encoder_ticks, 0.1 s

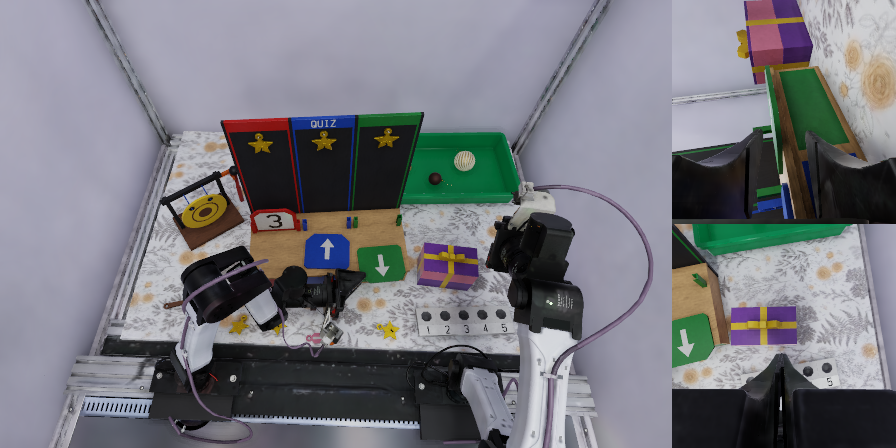R joints -8 49 70 -57 -1 -1, 228 -332 303, 81 -9 -58, -11 -99 0, 0. L joints -51 117 28 77 32 96, 233 -69 75, 11 -98 -17, -3 17 -99, 40. Camera -148 -20 999, 51 1 -86, 4 -100 1
1953,2608,2850,1397,2031,2036,0,1472,3375,2366,2924,2417,3135,40

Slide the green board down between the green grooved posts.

1953,2608,2850,1397,2031,2036,0,1444,3400,2427,2912,2386,3117,40
